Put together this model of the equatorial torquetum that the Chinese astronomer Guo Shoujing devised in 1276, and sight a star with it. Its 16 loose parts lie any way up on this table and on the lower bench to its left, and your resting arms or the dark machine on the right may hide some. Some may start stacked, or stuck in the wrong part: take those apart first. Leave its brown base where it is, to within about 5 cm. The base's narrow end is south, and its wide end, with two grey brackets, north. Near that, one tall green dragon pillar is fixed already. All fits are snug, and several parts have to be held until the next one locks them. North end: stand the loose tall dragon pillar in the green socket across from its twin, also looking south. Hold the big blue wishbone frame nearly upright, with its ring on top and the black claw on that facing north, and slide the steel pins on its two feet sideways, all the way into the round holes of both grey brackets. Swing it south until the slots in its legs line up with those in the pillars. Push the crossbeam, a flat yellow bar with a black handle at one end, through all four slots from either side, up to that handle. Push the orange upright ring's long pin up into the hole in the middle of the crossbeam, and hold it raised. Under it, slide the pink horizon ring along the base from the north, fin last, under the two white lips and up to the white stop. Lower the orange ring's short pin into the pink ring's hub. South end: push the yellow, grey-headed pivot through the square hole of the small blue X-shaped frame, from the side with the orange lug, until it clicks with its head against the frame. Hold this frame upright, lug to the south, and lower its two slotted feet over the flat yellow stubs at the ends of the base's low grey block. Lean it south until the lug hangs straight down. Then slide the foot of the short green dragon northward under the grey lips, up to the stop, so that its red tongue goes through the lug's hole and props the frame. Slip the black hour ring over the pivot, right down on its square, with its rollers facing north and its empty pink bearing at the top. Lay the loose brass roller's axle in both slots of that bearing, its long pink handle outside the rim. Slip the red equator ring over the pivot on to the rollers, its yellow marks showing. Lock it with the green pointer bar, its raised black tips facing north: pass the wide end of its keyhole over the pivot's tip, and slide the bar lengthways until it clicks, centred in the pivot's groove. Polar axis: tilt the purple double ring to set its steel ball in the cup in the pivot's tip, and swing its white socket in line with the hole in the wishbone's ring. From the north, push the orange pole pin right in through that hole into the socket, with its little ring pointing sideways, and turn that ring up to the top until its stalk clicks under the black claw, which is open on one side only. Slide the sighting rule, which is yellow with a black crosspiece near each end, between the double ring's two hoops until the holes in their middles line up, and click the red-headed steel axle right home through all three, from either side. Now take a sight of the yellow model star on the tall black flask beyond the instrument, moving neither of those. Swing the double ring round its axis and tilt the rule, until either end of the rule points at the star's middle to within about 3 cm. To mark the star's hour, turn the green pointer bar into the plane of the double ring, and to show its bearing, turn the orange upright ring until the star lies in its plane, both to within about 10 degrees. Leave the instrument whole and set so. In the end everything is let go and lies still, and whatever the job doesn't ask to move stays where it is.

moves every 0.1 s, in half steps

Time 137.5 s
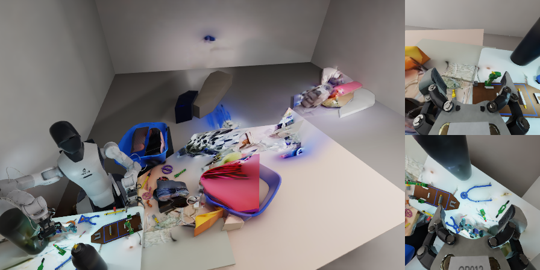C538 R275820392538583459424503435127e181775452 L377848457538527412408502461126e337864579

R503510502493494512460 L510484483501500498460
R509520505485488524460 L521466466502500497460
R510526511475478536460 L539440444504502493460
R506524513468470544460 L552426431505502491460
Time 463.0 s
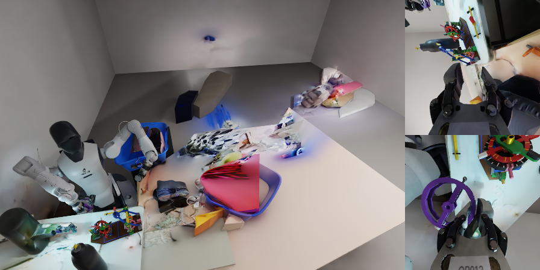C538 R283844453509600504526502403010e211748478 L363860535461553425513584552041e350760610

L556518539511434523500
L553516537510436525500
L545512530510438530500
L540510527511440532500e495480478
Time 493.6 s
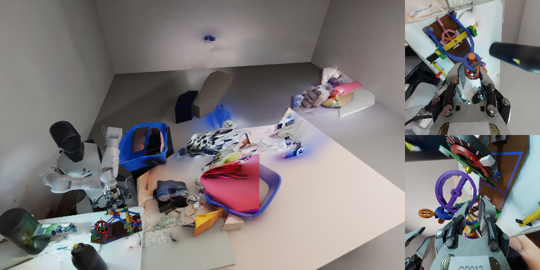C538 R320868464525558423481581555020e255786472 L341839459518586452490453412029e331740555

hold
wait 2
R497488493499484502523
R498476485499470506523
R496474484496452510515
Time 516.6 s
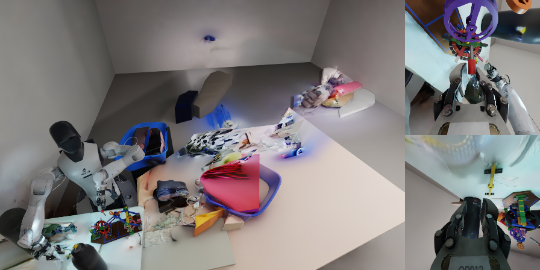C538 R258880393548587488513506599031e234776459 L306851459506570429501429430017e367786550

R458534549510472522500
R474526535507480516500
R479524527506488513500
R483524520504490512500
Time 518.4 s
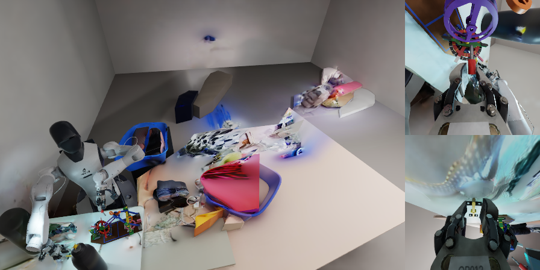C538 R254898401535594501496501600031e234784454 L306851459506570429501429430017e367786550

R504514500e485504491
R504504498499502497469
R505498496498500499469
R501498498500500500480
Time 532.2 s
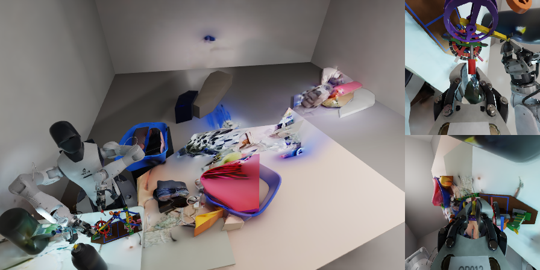C538 R315849415576563484435575488007e210767456 L306851459506570429501429430017e367786550

R505508515
R505508515
R505508515
R505508515
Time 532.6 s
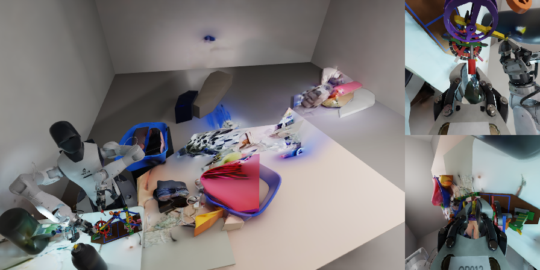C538 R316850418576563484435575488007e211767456 L306851459506570429501429430017e367786550

R505508515
R503508514
R505506515
R505508515
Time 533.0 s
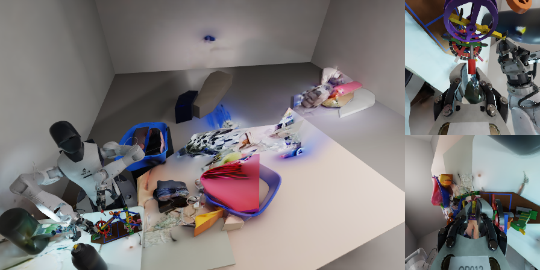C538 R317851420576563484435575488007e211767456 L306851459506570429501429430017e367786550

R504506509
R500504504
hold
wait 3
R503504507
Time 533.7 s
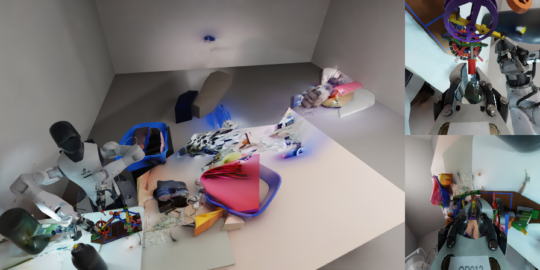C538 R317852421576563484435575488007e212767456 L306851459506570429501429430017e367786550

R506506513
R507508516
R505508515
R504506512
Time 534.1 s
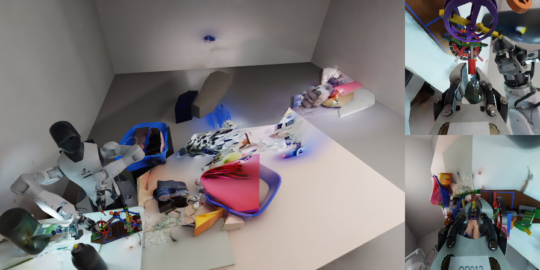C538 R318853423576563484435575488007e212767456 L306851459506570429501429430017e367786550

R506506513
R506506513
R503508514
R503506514
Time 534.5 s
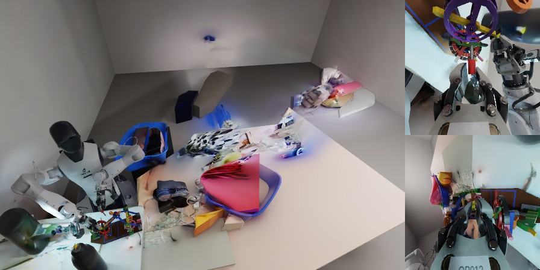C538 R318854426576563484435575488007e213767457 L306851459506570429501429430017e367786550

R504506512
R506506513
R504508512
R502506508
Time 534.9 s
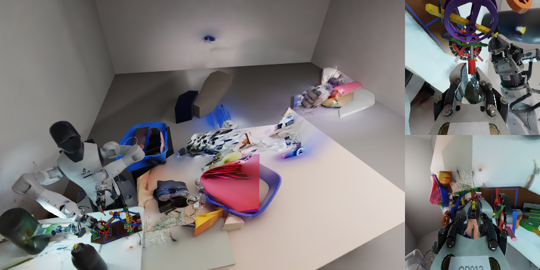C538 R319855428576563484435575488007e214767457 L306851459506570429501429430017e367786550

R502502504
R502500501
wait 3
R506494501489492507493 L506504494
R512486503478486513493 L513510489
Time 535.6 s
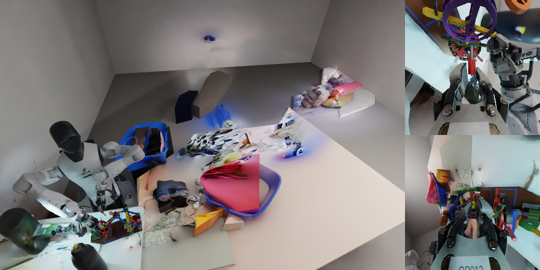C538 R320855428575564484434573485007e215767457 L306850458506570428500428430017e367786550

R512484500485490509493 L511510493
R510486499486492508493 L512510496502500501490
R509488501484490511493 L510510495
R510486504484488511493 L516512493
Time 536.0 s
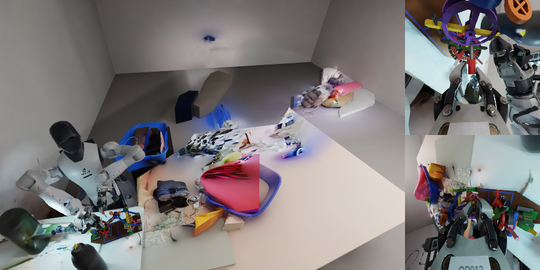C538 R322852429571568482430565471007e219763461 L309852457506570428500428430017e367787551

R507490500490494505493 L509508496
R505492499490494505493 L509508496502500501490
R506492501488492509493 L508508495
R509488501485490509493 L513510494502500501490
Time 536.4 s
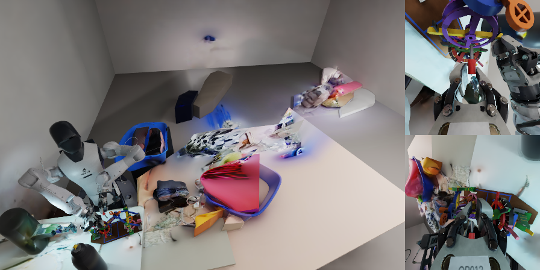C538 R324851430568570480429559462007e222762464 L310853456505570429500429430017e367787551

R509488501489492507493 L510510495
R503494499493496503493 L508506498
R499496497 L502504501
hold
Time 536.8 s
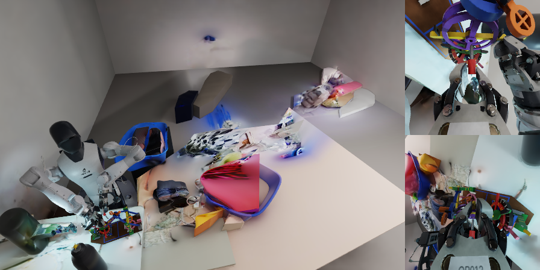C538 R325849430567571479429555457007e224761466 L311854455505570429500429429017e368788551

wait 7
R502498501 L505502499
R502498501 L510504495501498503490
R504496500 L513506494500498504490
R504496500 L509504496
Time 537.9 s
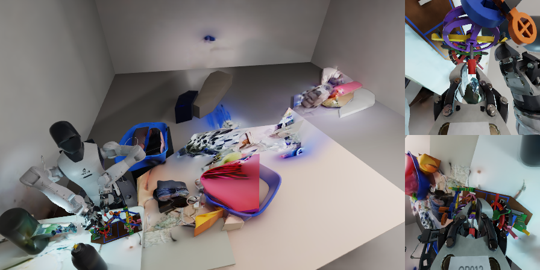C538 R325849430567571479428555456007e224760467 L313855454504571429502429430017e368788552

R503496502 L505502499
hold
hold
hold
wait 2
